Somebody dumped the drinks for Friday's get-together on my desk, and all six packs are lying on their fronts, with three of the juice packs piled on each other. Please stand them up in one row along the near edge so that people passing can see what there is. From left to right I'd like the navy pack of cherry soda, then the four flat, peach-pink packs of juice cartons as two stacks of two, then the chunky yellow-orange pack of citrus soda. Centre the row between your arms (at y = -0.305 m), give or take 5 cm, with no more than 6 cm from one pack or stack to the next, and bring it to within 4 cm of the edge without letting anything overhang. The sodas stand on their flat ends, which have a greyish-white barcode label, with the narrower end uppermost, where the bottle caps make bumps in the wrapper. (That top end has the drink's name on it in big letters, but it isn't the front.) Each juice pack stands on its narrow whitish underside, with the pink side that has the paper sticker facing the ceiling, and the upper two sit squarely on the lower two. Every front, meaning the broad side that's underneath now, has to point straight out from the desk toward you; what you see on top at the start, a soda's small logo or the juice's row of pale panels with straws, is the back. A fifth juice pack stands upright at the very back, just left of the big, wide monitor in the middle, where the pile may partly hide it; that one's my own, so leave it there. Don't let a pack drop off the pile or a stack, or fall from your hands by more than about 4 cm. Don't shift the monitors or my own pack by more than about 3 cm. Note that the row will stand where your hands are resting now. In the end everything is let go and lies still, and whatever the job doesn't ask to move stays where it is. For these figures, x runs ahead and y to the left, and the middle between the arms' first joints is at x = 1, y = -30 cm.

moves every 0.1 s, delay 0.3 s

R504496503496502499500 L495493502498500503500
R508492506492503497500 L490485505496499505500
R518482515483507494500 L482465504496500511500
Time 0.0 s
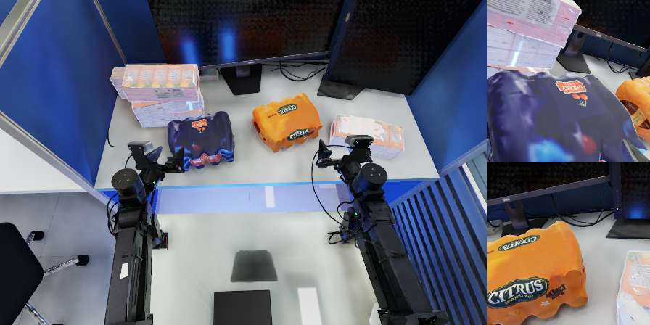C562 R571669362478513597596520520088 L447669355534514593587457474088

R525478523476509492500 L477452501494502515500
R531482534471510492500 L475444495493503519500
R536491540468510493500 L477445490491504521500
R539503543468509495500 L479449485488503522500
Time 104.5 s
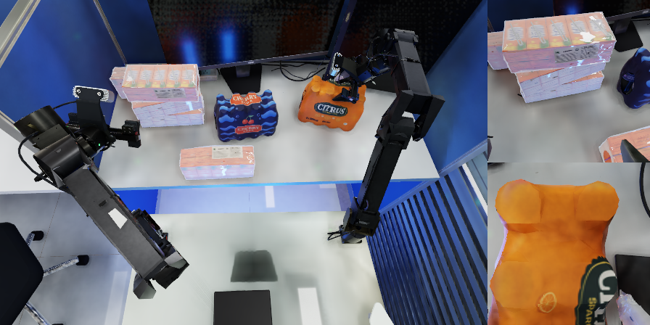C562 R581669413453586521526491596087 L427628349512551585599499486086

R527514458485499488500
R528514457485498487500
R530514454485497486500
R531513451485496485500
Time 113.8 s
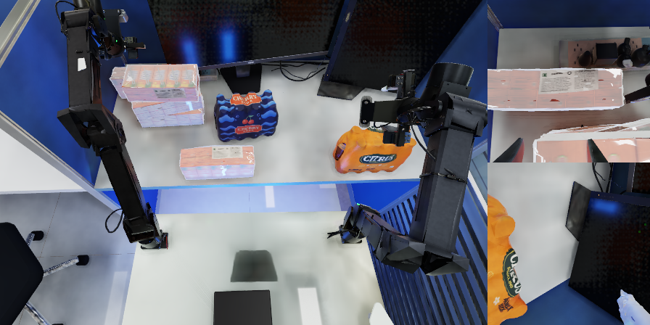C562 R593632363500573568495432573088 L409647431501579561600497501042

R497497501 L497497504
L498497499
L499498498
L499498499
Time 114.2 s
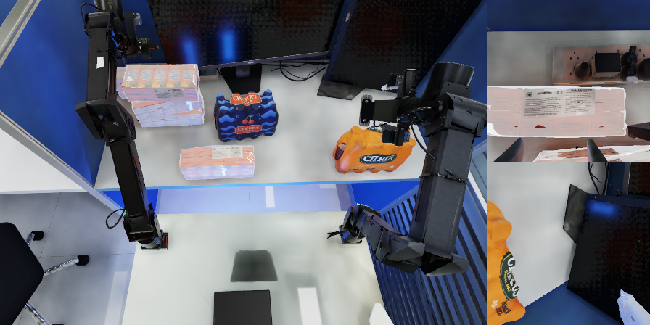C562 R593632363498572569496431572088 L413654439498580560600499504042

L499496500
L499496500
hold
hold
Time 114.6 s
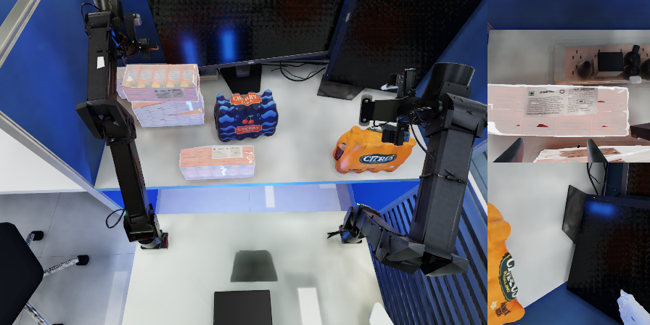C562 R593631363498572570497430572088 L413654439497581559600500504042

hold
hold
L501504500
L501508500
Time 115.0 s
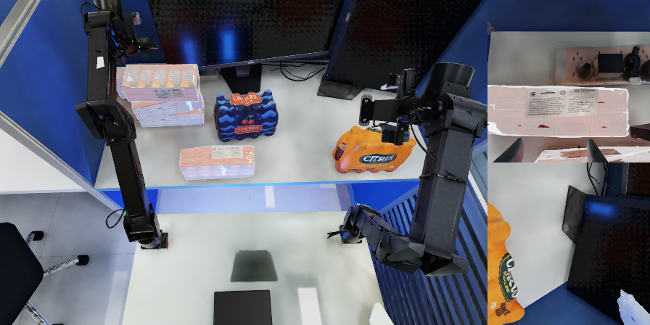C562 R593631363498572570496430572088 L413654439497580560600500505042

L500513501
L500517501
L500514498
L500510495501500500500
L501514489495500499500
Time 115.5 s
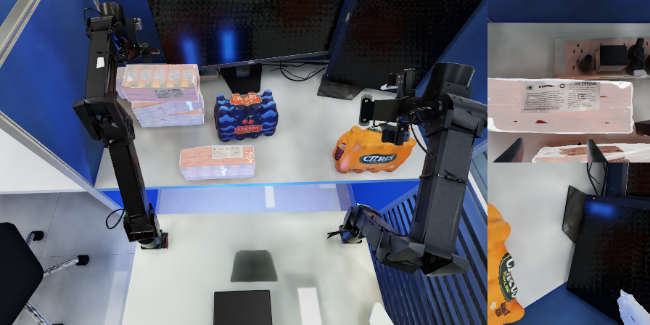C562 R593631363498572570496430572088 L413659437497582558600500505042

L501519485491500499500
L501523480489500498500
L501526477487499498500
L500526475487498498500
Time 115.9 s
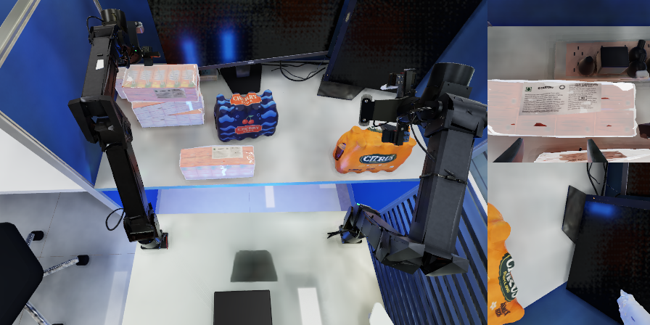C562 R593631363498572570496430572088 L413660437496579561600501505042

L500526473487497498500
L500526471488496499500
L499525471488496499500
L499525470489495499500
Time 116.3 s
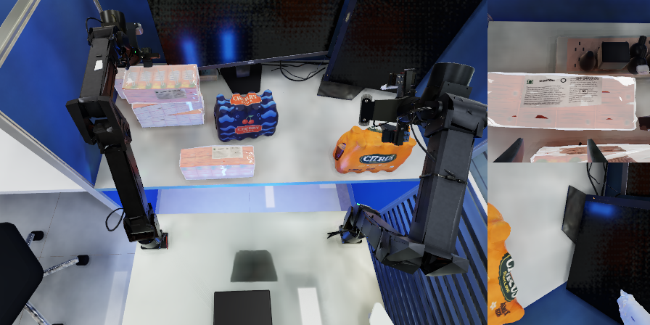C562 R593631363498572570496430572088 L413660435496579561600500507042

L499525469489494499500
L498525469489493500500
L498524470489493500500
L498524471489493500500
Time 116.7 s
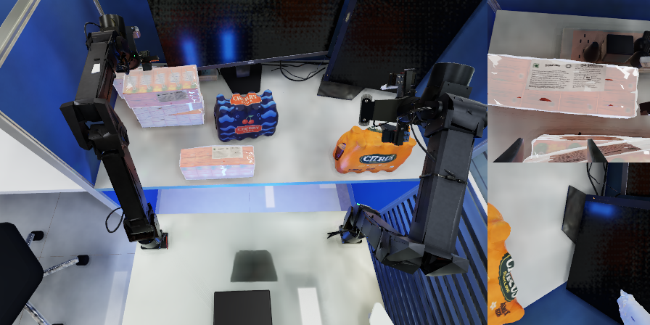C562 R593631363498572570496430572088 L412659430493579561599499513042

L498524472489494500500
L499524475489496499500
L500525478489497499500
L501525481489499499500
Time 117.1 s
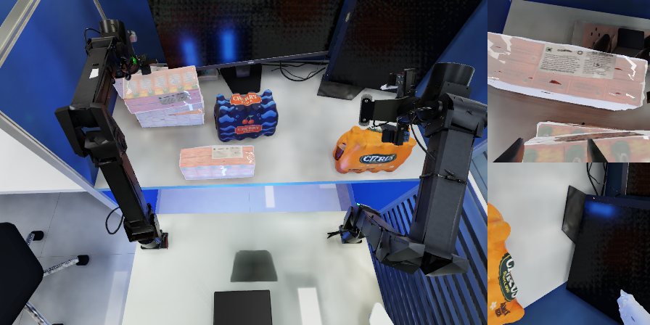C562 R593631363498572570496430572088 L411659424487579561598499522042

L501525483488499499500
L501523486489500499500
L501520488491500500500
L500515492494500500500
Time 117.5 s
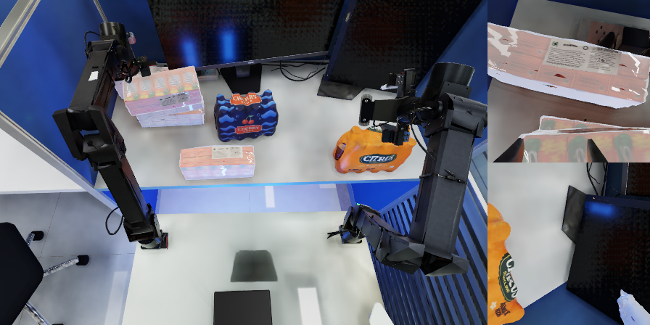C562 R593631363498572570496430572088 L411659422485578560597499525042

L499511496496499500500
L499509497497499500500
L498508498498500501500
L498508498
L499508497497500500500
L500508497497500500500
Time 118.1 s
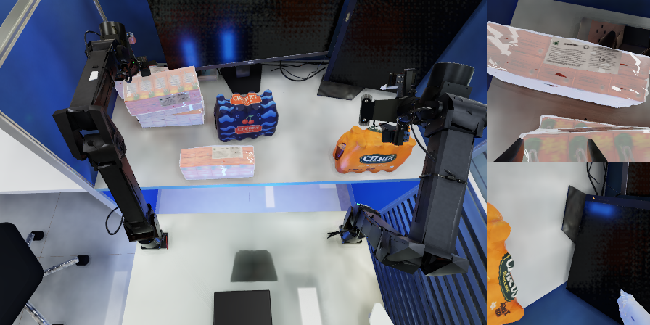C562 R593631363498572570496430572088 L411659422485578560597499525042

L500508497497500500500
L500508497497500500500
L500508497497500500500
L500508497497500500500
L500507497
L500506497
L500506497
L500506497
L500506497
L500505497
L500504498
L500504498
L501503498
L501503497
L500504497
L500503498
L500503497
L500504497
L501503497
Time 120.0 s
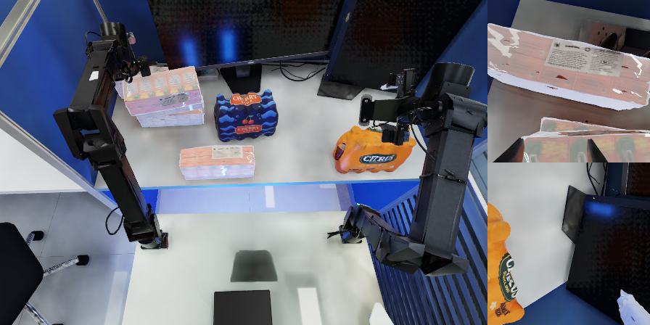C562 R593631363498572570496430572088 L410659423485578561597499525042

L501503497
L500503499
L499502502
L498498506
L498493509
L498480508
L499466507
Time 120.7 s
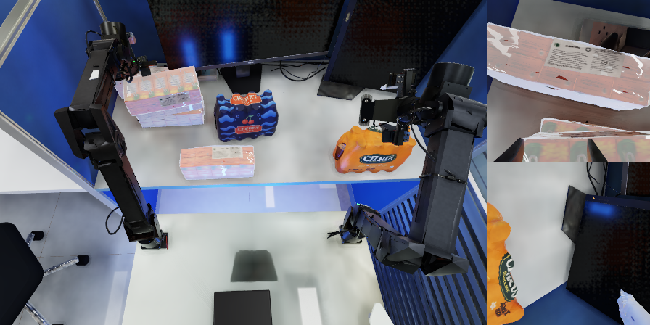C562 R593631363498572570496430572088 L410660423485579559597500525042

L501454500506504506540
L504449494509508512540
L510451481513517519530
L516452472517525524511
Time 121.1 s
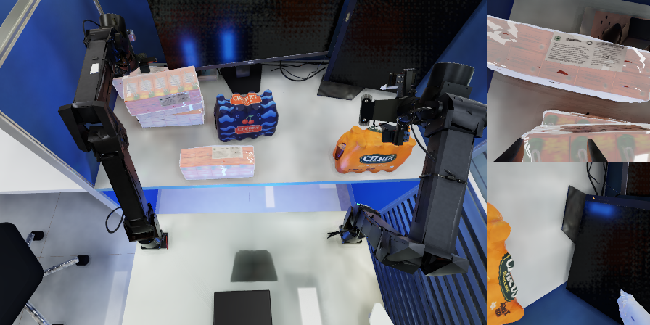C562 R593631363498572570496430572088 L410658423485584553597502525049

L518454472522530526500
L520456475525532526500
L523461475527532527500
L525464474529532527500
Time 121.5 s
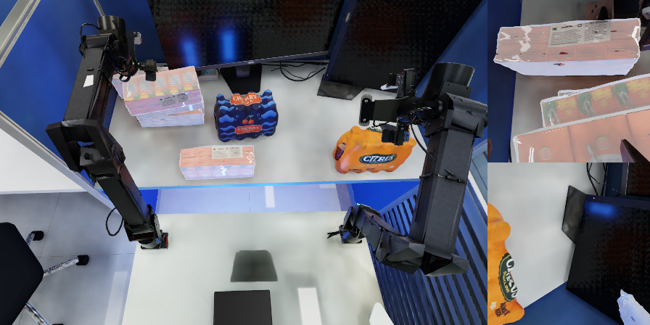C562 R593631363498572570496430572088 L415649410481577560597523502086

L526470476530530528500
L526475476530527530500
L525485481529525532500
L523491486529524533500
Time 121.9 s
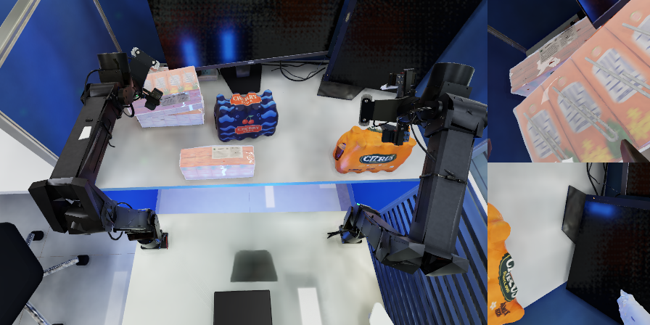C562 R593631363498572570496430572088 L423646394487558580579555473086

L519502498526523533500
L516506506523522532500
L512505511519518524500
L508501512517514517500
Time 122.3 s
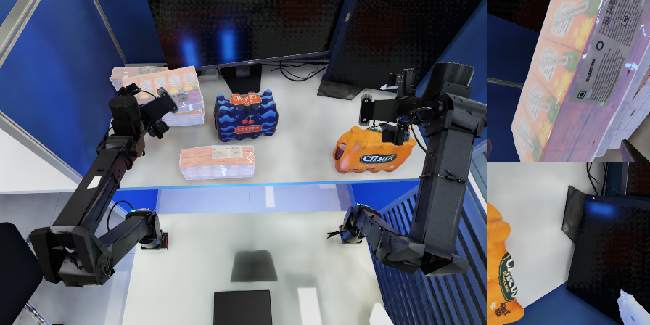C562 R593631363498572570496430572088 L431655384498538593540585466086

L505491510515508508500
L504483507514504503500
L503475507513502500500
L503474506511502500500
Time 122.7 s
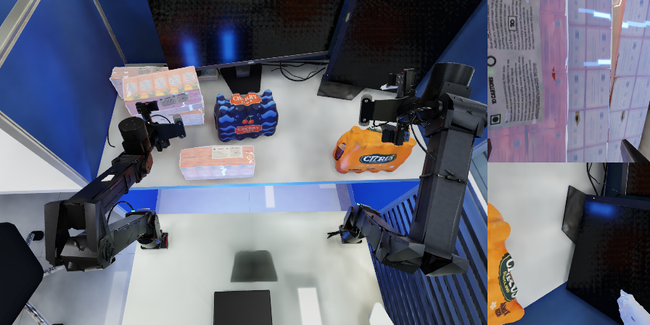C562 R593631363498572570496430572088 L435669385508532594508594467086

L503473506511502500500
L502474506510502500500
L502474506510502499500
L503474506510502499500
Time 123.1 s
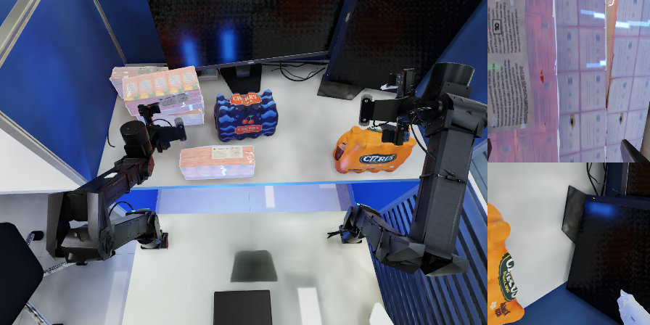C562 R593631363498572570496430572088 L435670386509530595505595470086

L502478505508501499500
L501486503505501499500
L501494501
L500497500
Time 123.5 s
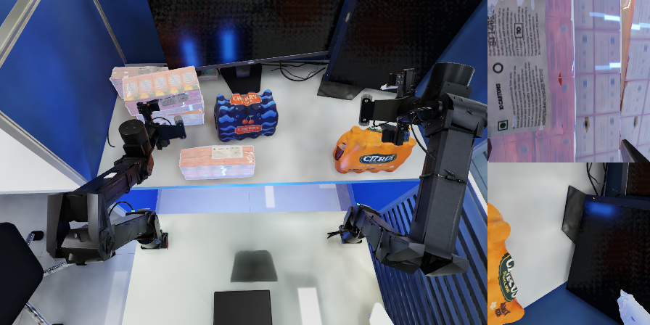C562 R593631363498572570496430572088 L435666387510524596505597475086

hold
hold
hold
hold
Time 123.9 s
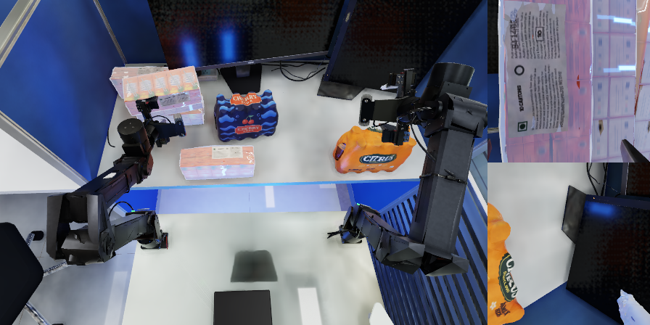C562 R593631363498572570496430572088 L435664387511521597505597478086

L501498501500499500500
L502497502
L501496506501497501500
L501498509502497501500
L501500513504497502500
L501500516506498502500
L501499518508499502500
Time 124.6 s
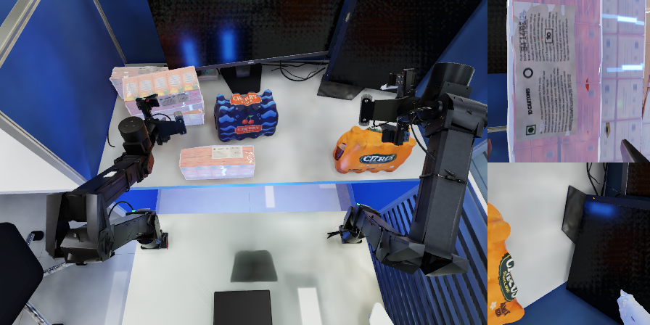C562 R593631363498572570496430572088 L436663389510520597506598479086

L501497518509499503500
L502496517509499503500
L502496516508499503500
L500496511506499502500
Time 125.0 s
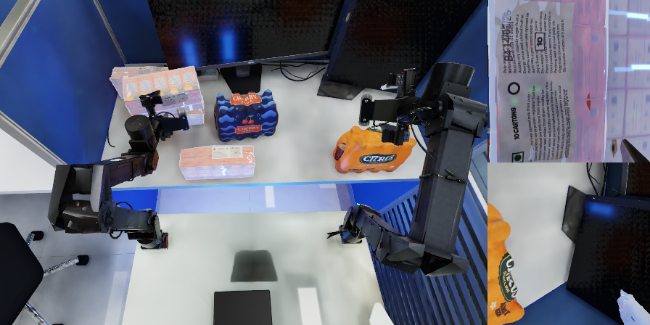C562 R593631363498572570496430572088 L436664395508514599504599485086

L500496507504499502500
L500498504
hold
L499501500500499501463
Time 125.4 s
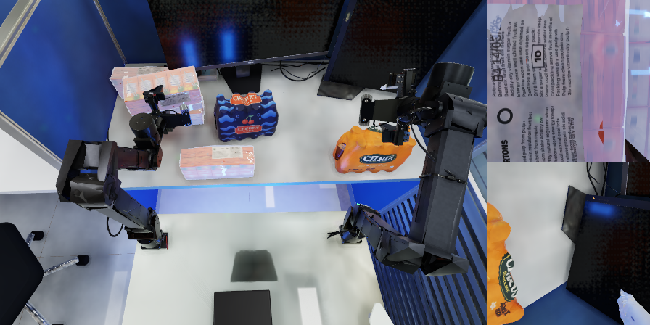C562 R593631363498572570496430572088 L437664400508506599502600493086

L499500500500499501463
L499498500501499501477
L499497500502499501480
L499497500502499500480
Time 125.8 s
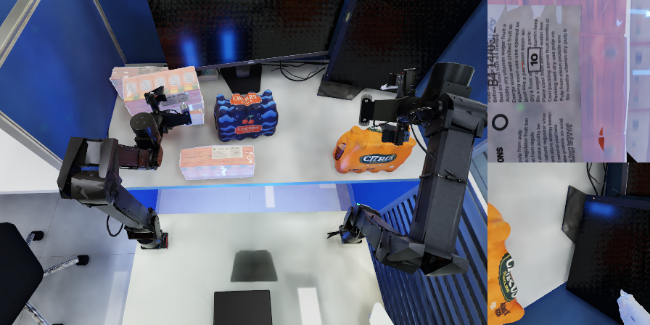C562 R593631363498572570496430572088 L437664401508507599502600493071

L499497500502499500480
L499497500
L499497501
L499497501
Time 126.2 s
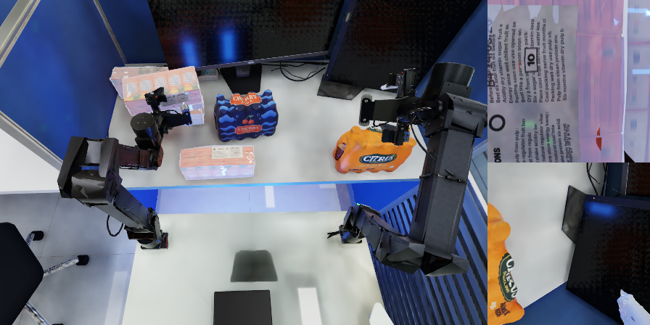C562 R593631363498572570496430572088 L437664401508506600501600493070

L499497500
L499497500
L499497500
L500497500
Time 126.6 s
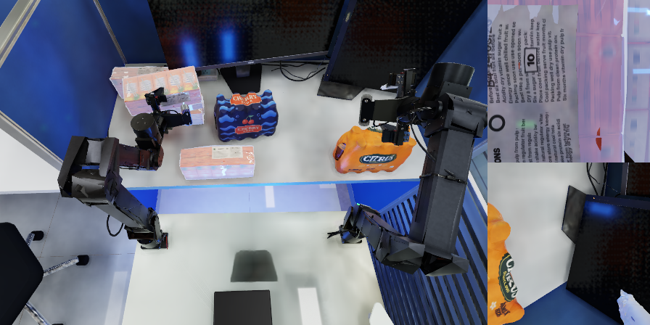C562 R593631363498572570496430572088 L437664401507506600501600494070

L500497500
L500497500
L500498500
L499498500
L500498500
L500498500
hold
L500480501506501500490
L501461501511501500490
L502441501516501500490
L501421501521501499490
L504408500521501497490
L507401499521502495490
L516407494511505489490
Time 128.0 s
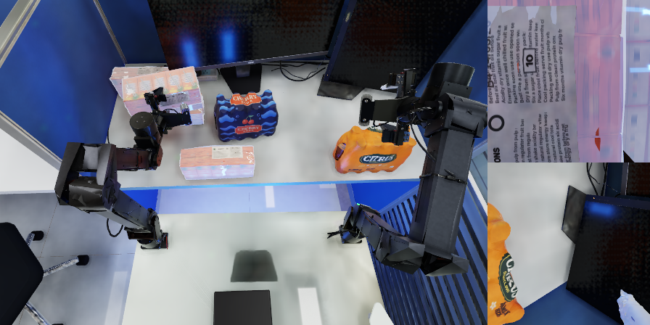C562 R593631363498572570496430572088 L437663400507509599501600491069

L526418488501508484490
L536437479489513482490
L541452473482515483490
L543465464476516487490
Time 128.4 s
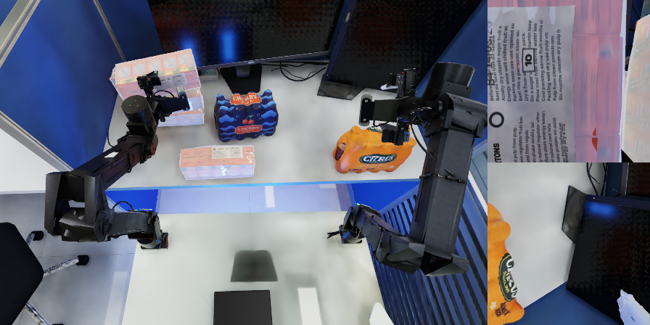C562 R593631363498572570496430572088 L439645399507509599509599490069

L544470459474517490490
L541471453474516493490
L539472452474514494490
L535478451472511497490
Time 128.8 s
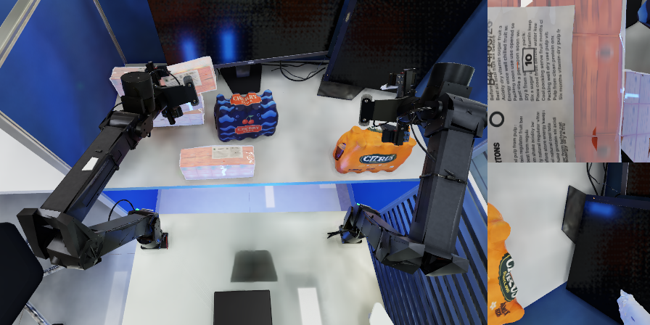C562 R593631363498572570496430572088 L454640387525544586521584451069

L531487449469510499490
L527499452466507502490
L524508455464505504490
L523516466465503503490
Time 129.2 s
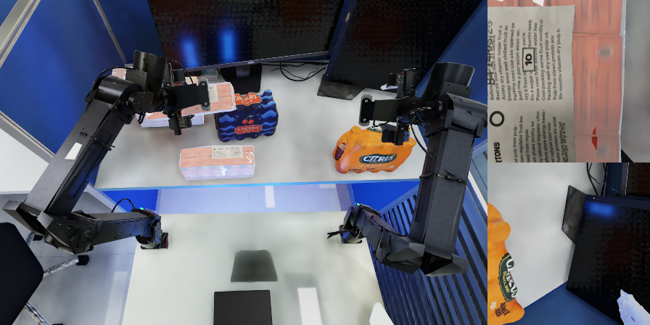C562 R593631363498572570496430572088 L467637368536576555512554417069

L523519473467501502490
L520521483476500499490
L516521488484500497490
L511514490492500495490
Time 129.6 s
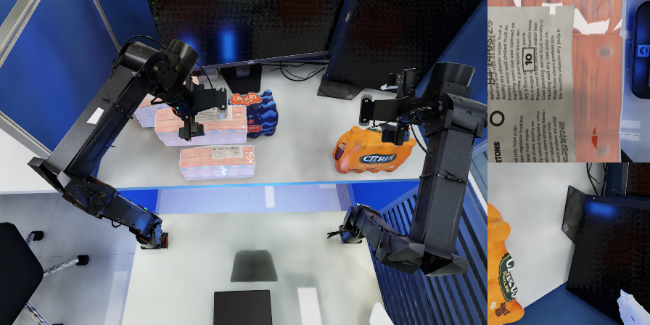C562 R593631363498572570496430572088 L476643357530594515505514401069

L508508492495500494490
L507499490496501494490
L505492487496501494490
L504490485495501495490
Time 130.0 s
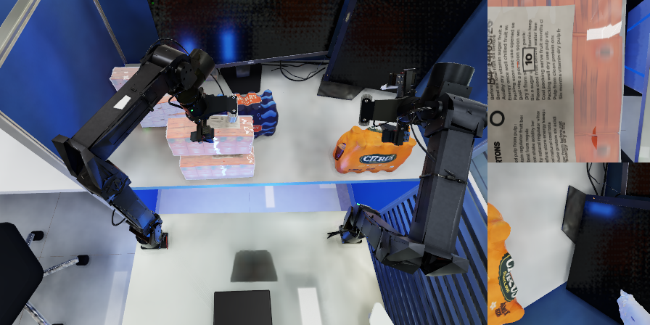C562 R593631363498572570496430572088 L480653357528596504506502400069

L503491484494501495490
L503491484494501495490
L503491484494501495490
L503492486494501496490
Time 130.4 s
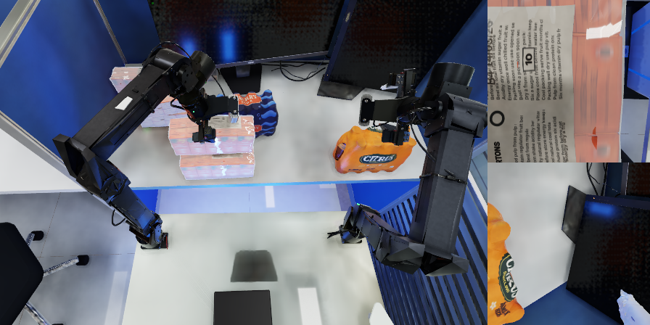C562 R593631363498572570496430572088 L480654359529596505507504400069

L504494490496501497490
L503497495498501497490
L502499498
hold
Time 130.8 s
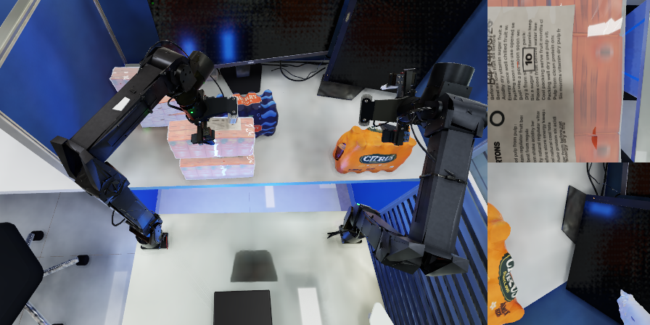C562 R593631363498572570496430572088 L480652355531595501506499400069

hold
hold
L501503499
L501505499
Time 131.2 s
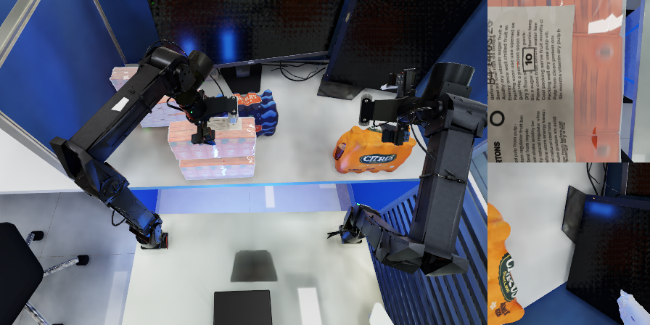C562 R593631363498572570496430572088 L481652355533594500506498400069

L502509498
L503512498499500500490
L503512499
L502511500
L501508500
